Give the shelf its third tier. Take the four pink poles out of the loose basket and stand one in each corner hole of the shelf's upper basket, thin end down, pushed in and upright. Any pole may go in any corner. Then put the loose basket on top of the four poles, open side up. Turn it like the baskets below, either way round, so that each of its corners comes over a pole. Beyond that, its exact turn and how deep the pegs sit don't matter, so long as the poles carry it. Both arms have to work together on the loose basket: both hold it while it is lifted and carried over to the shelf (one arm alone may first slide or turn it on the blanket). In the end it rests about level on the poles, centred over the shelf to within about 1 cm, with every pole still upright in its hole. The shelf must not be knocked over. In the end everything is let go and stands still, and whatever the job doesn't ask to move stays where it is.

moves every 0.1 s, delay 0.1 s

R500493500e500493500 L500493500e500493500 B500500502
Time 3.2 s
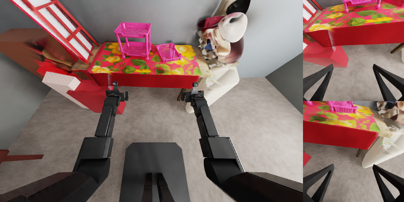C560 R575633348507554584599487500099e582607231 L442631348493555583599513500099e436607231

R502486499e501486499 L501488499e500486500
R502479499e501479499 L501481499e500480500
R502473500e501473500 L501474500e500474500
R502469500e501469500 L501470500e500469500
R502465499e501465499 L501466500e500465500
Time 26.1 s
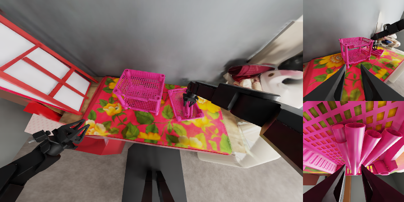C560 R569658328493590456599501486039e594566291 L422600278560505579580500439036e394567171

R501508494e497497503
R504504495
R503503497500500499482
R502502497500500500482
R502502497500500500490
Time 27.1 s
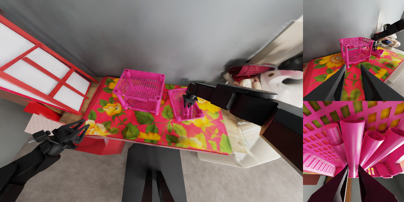C560 R569660326492589456599502486024e593566293 L422600278560505579580500439036e394567171

R502510498
R501513498
R502513496e489502504
R504513494e490502504
R508512493498499497500
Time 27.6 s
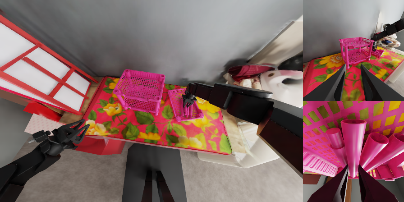C560 R568662328490589456599504486024e590567294 L422600278560505579580500439036e394567171

R505512492498500497500
R507511492499501497500
R505511492
R505510491
R503510491
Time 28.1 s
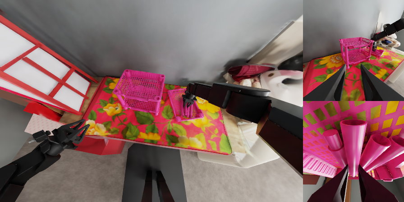C560 R569663328492590457599503486024e589566295 L422600278560505579580500439036e394567171

R501507491498500499476
R500503497499500500476
R500503497499500500478
R500503497499500499478
R500502497500500500478
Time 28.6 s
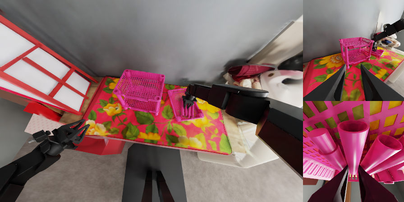C560 R569665327492589456599502486023e588567294 L422600278560505579580500439036e394567171

R500502497
R499502497
R500502497
R500502497
R499502497
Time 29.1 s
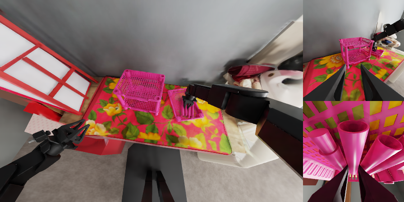C560 R569665327492589456599502486023e588567294 L422600278560505579580500439036e394567171

R500502497
R500502497
R500501497
R500502497
R499502497
R500501497
R500501497
R499501497
R499501499499500500514
R499500500
R500501500
R499499503501500501493
R499498506501500501491
R499497505501500501494
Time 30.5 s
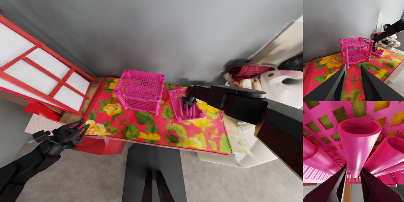C560 R570666326493589455599501485026e587568294 L422600278560505579580500439036e394567171

R498497506
R497496505e497494505
R497496505e497494505
R498495505
R497495505501499500474
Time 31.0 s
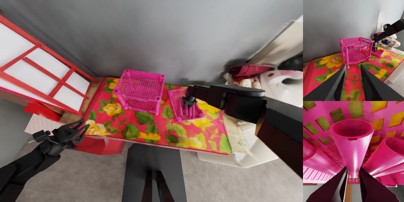C560 R570667326493589455599500486026e587567295 L422600278560505579580500439036e394567171

R496496505501500501474
R498497504501500501479
R498497504501500501479
R499498503500500500479
R500498502
R498498502
R497498502
R498499502
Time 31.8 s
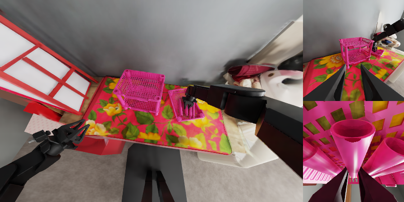C560 R570667326493589455599500486022e586567295 L422600278560505579580500439036e394567171

R498499501
hold
R502499500
R502499500
R502499500
R502500500
R503500500
R502500500
hold
R502492502
R502485504
